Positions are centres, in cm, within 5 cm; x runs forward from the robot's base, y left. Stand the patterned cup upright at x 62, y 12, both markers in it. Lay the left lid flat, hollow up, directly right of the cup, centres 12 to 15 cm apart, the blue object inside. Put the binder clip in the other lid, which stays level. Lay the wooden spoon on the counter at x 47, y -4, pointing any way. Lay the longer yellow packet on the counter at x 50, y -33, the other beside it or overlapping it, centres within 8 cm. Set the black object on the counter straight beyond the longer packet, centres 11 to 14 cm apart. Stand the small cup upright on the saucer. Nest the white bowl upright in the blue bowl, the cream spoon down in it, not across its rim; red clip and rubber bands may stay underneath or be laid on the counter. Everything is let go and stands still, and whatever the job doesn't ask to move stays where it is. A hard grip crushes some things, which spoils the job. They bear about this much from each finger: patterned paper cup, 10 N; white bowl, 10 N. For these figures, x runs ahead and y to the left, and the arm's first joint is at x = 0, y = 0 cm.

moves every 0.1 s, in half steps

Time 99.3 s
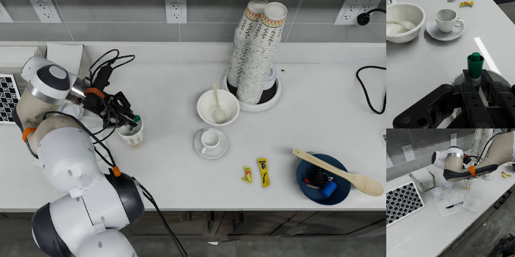C562 R456735379581556480475501403017e450668290

R497528498
R497528498
R497528498
R497528498
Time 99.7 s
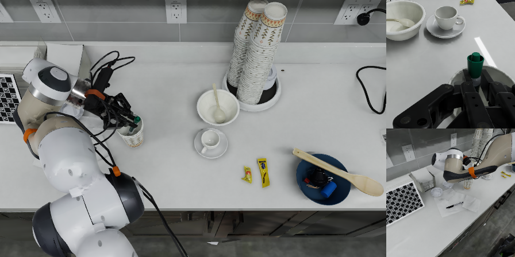C562 R456737379581555480475501403017e449669290

R498524496498502506490
R498520496498502506490
R498516496498502506490
R498514496498502506490
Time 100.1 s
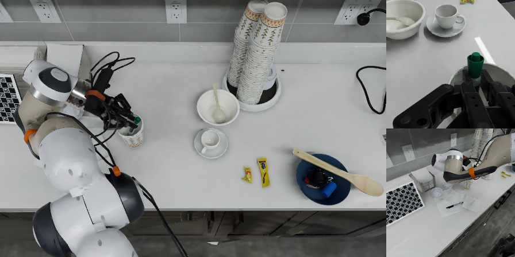C562 R456738379581555480475501403017e449669290

R498514496498502506514
R501514496498502506509
R501512496498502503509
R502508497
